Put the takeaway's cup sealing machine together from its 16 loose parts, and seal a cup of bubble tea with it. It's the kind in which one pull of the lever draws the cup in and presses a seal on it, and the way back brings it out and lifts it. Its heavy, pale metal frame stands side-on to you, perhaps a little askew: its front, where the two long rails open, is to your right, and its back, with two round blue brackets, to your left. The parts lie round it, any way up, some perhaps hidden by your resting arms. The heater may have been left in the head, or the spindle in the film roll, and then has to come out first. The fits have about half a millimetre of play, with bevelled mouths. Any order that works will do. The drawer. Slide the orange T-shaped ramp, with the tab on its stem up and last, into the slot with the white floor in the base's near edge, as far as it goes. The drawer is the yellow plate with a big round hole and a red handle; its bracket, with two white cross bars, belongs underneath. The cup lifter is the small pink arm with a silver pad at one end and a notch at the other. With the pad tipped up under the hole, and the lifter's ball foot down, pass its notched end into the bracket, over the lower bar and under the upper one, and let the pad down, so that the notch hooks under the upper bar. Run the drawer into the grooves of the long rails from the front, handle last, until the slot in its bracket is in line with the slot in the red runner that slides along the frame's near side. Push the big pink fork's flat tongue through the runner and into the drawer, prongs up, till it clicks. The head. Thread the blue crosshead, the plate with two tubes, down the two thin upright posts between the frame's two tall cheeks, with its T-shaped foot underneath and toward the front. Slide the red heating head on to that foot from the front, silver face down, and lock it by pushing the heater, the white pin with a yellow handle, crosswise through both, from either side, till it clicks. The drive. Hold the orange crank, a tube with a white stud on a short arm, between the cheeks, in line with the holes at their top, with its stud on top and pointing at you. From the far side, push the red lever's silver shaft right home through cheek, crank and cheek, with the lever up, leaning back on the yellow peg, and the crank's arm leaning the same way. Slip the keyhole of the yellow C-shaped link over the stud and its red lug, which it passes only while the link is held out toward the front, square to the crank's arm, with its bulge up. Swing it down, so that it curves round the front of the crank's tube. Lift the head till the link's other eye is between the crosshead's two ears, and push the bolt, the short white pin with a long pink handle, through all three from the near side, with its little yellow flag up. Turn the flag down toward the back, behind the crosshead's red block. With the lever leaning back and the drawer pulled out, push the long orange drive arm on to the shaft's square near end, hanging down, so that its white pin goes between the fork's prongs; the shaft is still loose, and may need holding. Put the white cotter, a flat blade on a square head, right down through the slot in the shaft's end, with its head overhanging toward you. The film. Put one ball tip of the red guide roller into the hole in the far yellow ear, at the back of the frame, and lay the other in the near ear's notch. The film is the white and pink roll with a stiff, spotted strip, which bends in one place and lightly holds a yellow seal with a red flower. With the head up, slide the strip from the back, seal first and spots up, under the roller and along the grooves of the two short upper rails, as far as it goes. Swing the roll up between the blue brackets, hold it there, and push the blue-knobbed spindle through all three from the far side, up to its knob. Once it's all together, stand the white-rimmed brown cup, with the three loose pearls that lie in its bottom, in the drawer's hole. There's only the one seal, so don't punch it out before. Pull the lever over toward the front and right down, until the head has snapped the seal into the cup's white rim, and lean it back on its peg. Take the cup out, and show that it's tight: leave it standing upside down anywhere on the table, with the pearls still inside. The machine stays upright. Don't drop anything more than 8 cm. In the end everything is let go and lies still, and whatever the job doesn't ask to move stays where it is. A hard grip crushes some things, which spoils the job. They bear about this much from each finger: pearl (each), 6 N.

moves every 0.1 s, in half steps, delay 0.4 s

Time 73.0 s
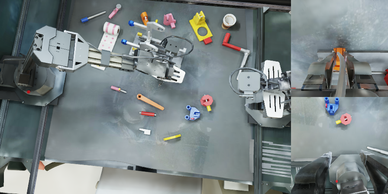C579 R581672285475597500506502600050 L523726319511597524406503533012

L504496522
L504496520
L504496520
L504496520
L502496518
L502496518
L500500500500500500500
hold
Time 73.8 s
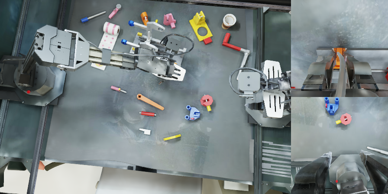C579 R581672285475597500506502600050 L523726320511596524406503533012

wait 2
L501500508
L503502514502498502500
L504502518
L504502516
L501502514
L500502516
